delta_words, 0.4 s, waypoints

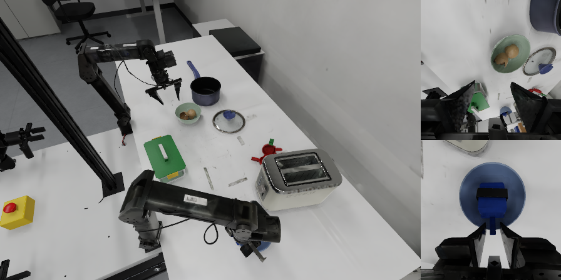R 100 728 177, 10 99 7, 60 -1 -80, 27. L -189 648 764, 25 94 -24, 95 -18 27, 75. Camera 798, 0 78 63, 100 0 0

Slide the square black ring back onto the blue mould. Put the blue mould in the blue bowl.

R up 37 tipaway 0 open 1 L open 1
